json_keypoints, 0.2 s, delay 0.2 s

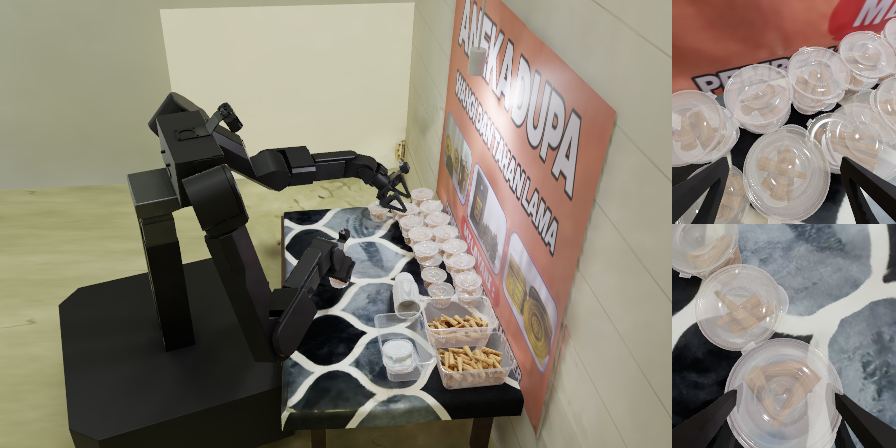R 360 -51 58, 38 33 -86, 65 -76 0, 63. L 676 158 109, 63 -44 -64, -57 -82 1, 87. Camera -199 -1445 1264, 30 77 -56, 93 -37 0
{"right": {"points": [314.7, -91.1, 161.2, 333.6, -19.9, 57.8, 387.3, -82.8, 57.4]}, "left": {"points": [601.0, 211.2, 186.3, 645.9, 114.1, 109.9, 706.4, 202.2, 108.5]}}

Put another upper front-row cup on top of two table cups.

{"right": {"points": [313.1, -93.5, 156.4, 332.9, -23.8, 52.7, 384.9, -85.1, 52.6]}, "left": {"points": [599.8, 210.3, 183.4, 644.7, 113.4, 106.6, 705.6, 202.1, 105.6]}}
